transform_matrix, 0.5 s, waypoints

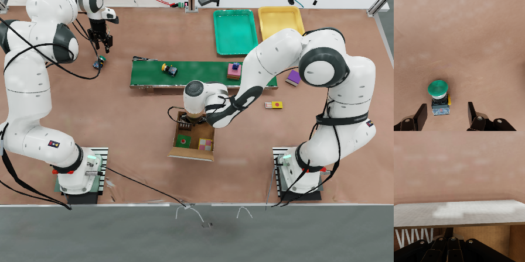R 189 -18 35, -1 -1 -100, -15 -99 1, 1. L 608 483 86, -39 13 -91, -44 -90 6, 61. Camera -224 -12 1124, 33 -2 -95, -1 -100 1
right matrix: 0.988 -0.153 -0.009 0.189 -0.153 -0.988 -0.005 -0.018 -0.008 0.007 -1.000 0.035; gripper: 0.001
left matrix: 0.810 -0.436 -0.392 0.608 -0.419 -0.898 0.134 0.483 -0.410 0.055 -0.910 0.086; gripper: 0.061

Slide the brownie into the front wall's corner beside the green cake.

left matrix: 0.843 -0.344 -0.414 0.620 -0.309 -0.939 0.151 0.503 -0.441 0.001 -0.898 0.072
